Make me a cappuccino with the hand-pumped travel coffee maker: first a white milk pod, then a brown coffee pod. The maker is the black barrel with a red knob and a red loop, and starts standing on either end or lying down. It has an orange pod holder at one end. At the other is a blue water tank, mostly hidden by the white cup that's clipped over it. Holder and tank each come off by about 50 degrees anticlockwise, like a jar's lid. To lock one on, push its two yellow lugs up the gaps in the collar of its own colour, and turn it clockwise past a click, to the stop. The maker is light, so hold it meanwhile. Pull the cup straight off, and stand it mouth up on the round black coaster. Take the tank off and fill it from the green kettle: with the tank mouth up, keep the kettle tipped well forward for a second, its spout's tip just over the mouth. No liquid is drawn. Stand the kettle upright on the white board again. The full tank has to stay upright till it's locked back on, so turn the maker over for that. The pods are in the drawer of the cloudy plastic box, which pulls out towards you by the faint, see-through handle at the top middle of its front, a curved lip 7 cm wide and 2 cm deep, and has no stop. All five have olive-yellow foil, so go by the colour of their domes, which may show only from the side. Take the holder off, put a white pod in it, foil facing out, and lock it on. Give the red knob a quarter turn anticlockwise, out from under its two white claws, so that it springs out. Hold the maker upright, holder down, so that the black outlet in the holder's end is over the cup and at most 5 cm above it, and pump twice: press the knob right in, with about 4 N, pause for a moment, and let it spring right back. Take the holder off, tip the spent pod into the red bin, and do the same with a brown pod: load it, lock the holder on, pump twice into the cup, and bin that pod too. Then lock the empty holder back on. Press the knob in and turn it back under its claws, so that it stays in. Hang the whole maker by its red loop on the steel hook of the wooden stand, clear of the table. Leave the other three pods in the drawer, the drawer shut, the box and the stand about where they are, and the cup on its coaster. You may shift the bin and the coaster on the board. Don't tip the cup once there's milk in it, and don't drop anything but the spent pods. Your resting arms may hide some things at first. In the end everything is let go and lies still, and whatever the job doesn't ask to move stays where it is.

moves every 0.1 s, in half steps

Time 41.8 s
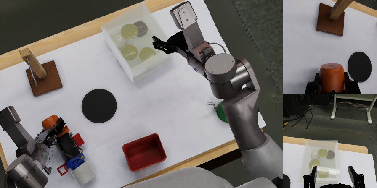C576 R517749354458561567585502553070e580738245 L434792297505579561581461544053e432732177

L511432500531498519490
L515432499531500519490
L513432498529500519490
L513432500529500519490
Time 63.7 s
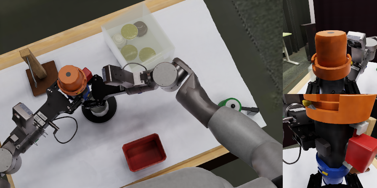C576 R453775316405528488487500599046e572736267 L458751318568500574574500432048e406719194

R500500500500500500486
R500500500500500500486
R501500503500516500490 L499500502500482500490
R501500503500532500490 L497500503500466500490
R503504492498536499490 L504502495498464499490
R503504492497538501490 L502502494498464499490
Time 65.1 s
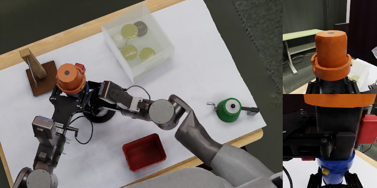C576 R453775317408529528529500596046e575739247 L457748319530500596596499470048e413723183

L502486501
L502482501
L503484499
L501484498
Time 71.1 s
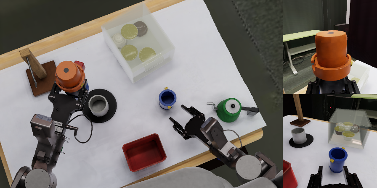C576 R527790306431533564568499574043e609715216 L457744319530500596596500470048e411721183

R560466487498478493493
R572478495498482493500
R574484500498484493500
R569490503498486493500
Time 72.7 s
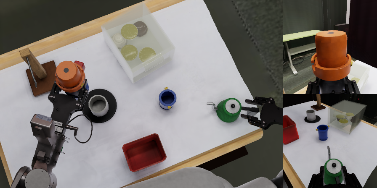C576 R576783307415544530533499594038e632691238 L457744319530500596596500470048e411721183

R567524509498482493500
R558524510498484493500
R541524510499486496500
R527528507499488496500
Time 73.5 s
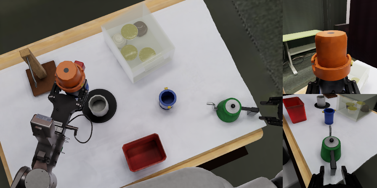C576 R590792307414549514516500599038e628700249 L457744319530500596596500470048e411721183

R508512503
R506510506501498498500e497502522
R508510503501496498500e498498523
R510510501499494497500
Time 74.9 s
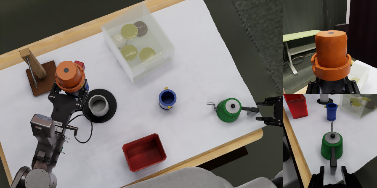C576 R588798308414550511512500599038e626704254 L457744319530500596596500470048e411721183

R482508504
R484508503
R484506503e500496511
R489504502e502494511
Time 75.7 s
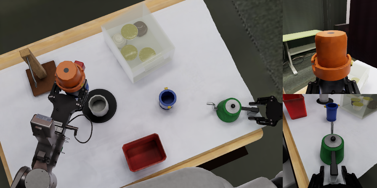C576 R583800309414550511512500599031e625705255 L457744319530500596596500470048e411721183

R499500502500500500461
R499500502500500500475
R500500500500500500485
R500500500500500500485
R500500500500500500485
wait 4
R484470509499494496490
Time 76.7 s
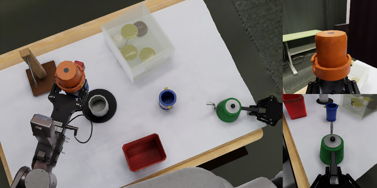C576 R583799309414551510512500599015e625704256 L457744319530500596596500470048e411721183

R470438519501488492490
R458440530503478486490
R450464527501472484490
R452472530504478489490
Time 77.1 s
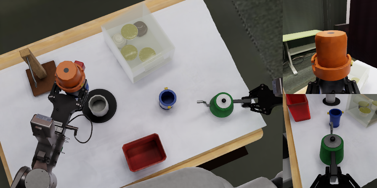C576 R576792314419558500499500600015e630694260 L457744319530500596596500470048e411721183

R448468539504480489490
R446470540503476484490
R448468541506478489490
R447466543506478489490
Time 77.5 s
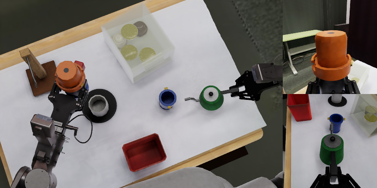C576 R566786321427567487482499598015e628694267 L457744319530500596596500470048e411721183

R445468542505476487490
R444466544506480489490
R445464542507482486490
R442460539507480479490
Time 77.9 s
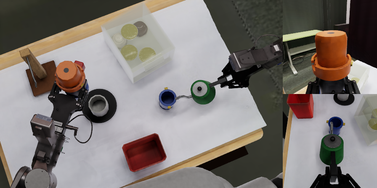C576 R558783327438575479469501595015e624697273 L457744319530500596596500470048e411721183

R456466529508486490490e485492537
R468464519511492487490e503466529
R487466508511494470490
R476454502516494467490
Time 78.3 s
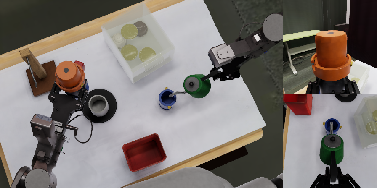C576 R551775330454587480462501593015e623694279 L457744319530500596596500470048e411721183

R473454497518496468490
R474458491516498467490
R472460490516498467490e488490528
R463462489518496468490e477498536
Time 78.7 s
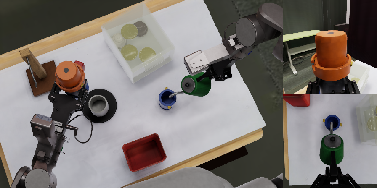C576 R548769329479597490463502593015e621691283 L457744319530500596596500470048e411721183

R461462491518496468490
R455464491518498468490
R455466491518496468490
R474472502514496479490e461444563
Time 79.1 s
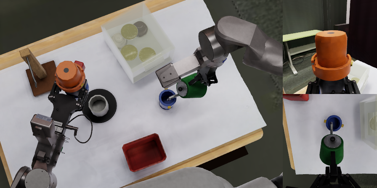C576 R541764325501600499462502593015e614687294 L457744319530500596596500470048e411721183

R488480509508496490490e481468529
R497490509
R499498504
hold
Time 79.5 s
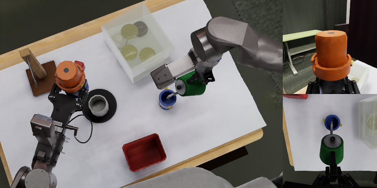C576 R540762326504600501461501592015e613683296 L457744319530500596596500470048e411721183

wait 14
R513510505494500517490
R528518512487500531490
R547528516484504533490
R544532513484504533490
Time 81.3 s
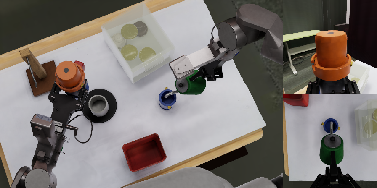C576 R543766328481598492460499592015e620681289 L457744319530500596596500470048e411721183

R539536509484504533490
R537538511484504535490
R533540507482504534490
R532542507482504532490
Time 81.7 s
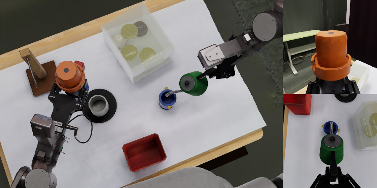C576 R548771330459589483461499592015e624679285 L457744319530500596596500470048e411721183

R529546502484504533490
R527548497486506533490
R540550482489514526490
R550550471491520520490
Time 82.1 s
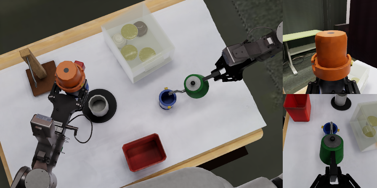C576 R553779331437575479466498594015e623683285 L457744319530500596596500470048e411721183

R545538469494516513490
R547536468494516511490
R548534466496520518490
R556540462495520513490
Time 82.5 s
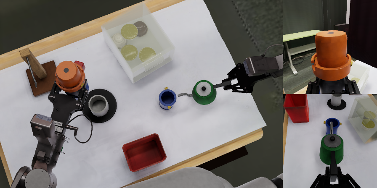C576 R563787324425565487480497598015e625684281 L457744319530500596596500470048e411721183

R557536458494522511490
R558530457495524515490
R556530456494520511490
R554526455495520509490
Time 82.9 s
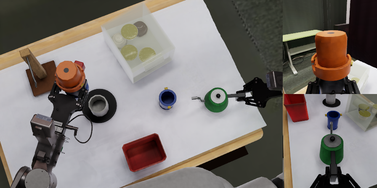C576 R572792318419558497495498600015e626685279 L457744319530500596596500470048e411721183

R544516458496520511490
R544516458495516507490
R533512467497514508490
R522516478498510506490
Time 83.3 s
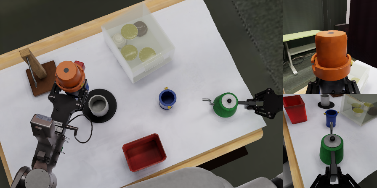C576 R580793312415552507508499600015e626688277 L457744319530500596596500470048e411721183

R515524482
R508520488499502502490
R507514492499504502490
R508514490e500518483
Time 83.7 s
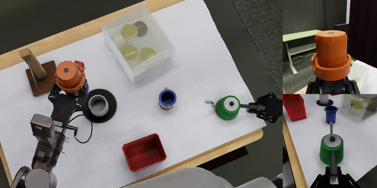C576 R582797311414551510511500599015e625692276 L457744319530500596596500470048e411721183

R506512489499502502490e500520481
R507512492
R504510495
R501510498
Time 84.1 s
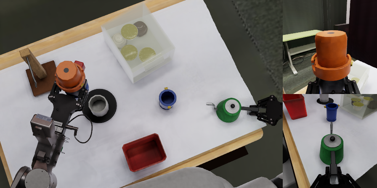C576 R583800309414551510512500599015e625695274 L457744319530500596596500470048e411721183

R498504499501502503521
R498502499499502502521
R501502498500500500517
hold
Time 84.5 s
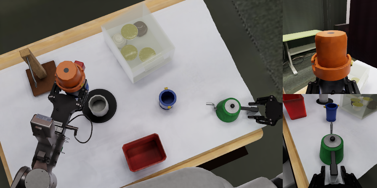C576 R583800309414550511512500599034e624696274 L457744319530500596596500470048e411721183

hold
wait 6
R515478495501502503507
R530458492503504503507
R508454490507508505519
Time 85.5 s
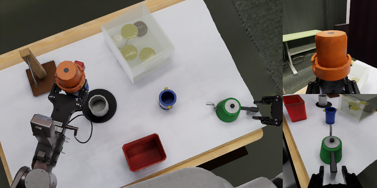C576 R586795309413548514515497599043e626692273 L457744319530500596596500470048e411721183

R472458490509512510515
R444462485509514512523
R439466485507516509516
R458478487502510507510
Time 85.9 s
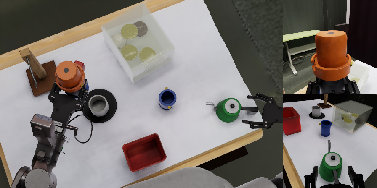C576 R576788308413541527525492596068e629685271 L457744319530500596596500470048e411721183

R456482491498510506500
R443482495501516504500
R436480490500516506500
R434482490498516506500
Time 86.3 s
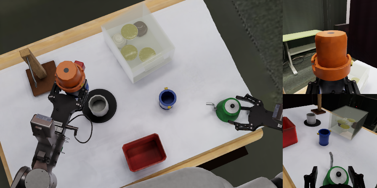C576 R567785307414538535535492593069e630683271 L457744319530500596596500470048e411721183

R431482493497518503500
R426482493496518505500
R449486493499512504500e504506489
R447488494499512504500e503512484
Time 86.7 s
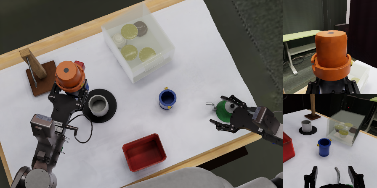C576 R553782307419536546547494588069e630683269 L457744319530500596596500470048e411721183

R439490493497518503500
R424484488495518507500
R448486492498512506500
R448498497498514506500
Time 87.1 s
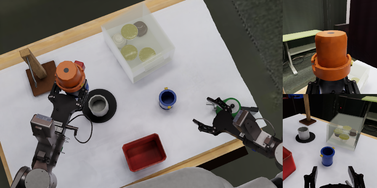C576 R542780306424535555558496582069e630688266 L457744319530500596596500470048e411721183

R438510502499522504500
R437504499500518506500
R451524506500518506500
R461548514502520507500
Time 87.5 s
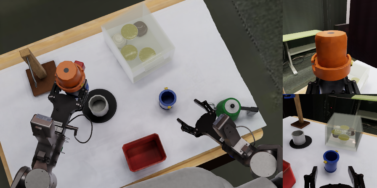C576 R531785307432533565569498573069e626701260 L457744319530500596596500470048e411721183

R466548512502518507500
R479544512501514504500
R485540512501510503500
R490534509502508501500
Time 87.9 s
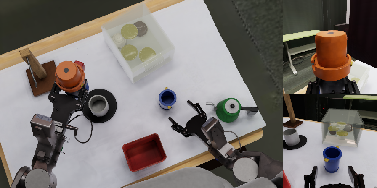C576 R528794309438531572575499566069e620713254 L457744319530500596596500470048e411721183

R491526507501506503500
R494522506
R494518504500504500500
R494514504e486516485
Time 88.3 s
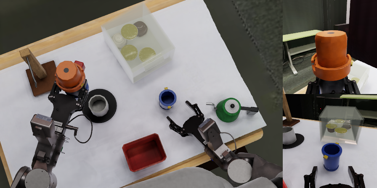C576 R527798310440530574577500563069e616717252 L457744319530500596596500470048e411721183

R494512504502502501500
R499516504500504500500
R497516501
R497510503499502502500
